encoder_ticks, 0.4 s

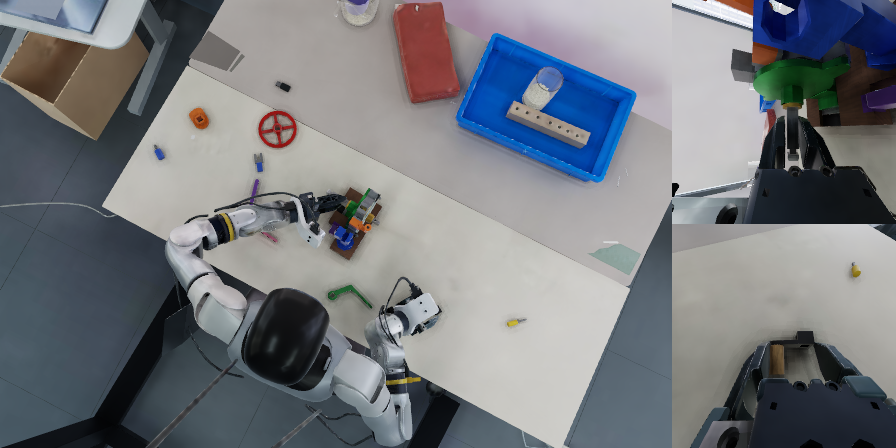R joints 18 -35 18 -37 58 19 -73, 195 -237 15, 58 -50 -64, -60 -79 7, 48. L joints -37 55 -59 -1 23 -9 5, 324 38 77, 62 -74 -27, -32 7 -95, 12. Camera 49 -72 1468, 16 7 -98, 40 -91 0
2252,1653,2255,1631,2712,2262,1220,48,1622,2679,1377,2041,2310,1942,2107,12

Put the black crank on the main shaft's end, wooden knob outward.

2258,1589,2224,1536,2760,2314,1179,4,1622,2678,1380,2041,2307,1941,2111,0
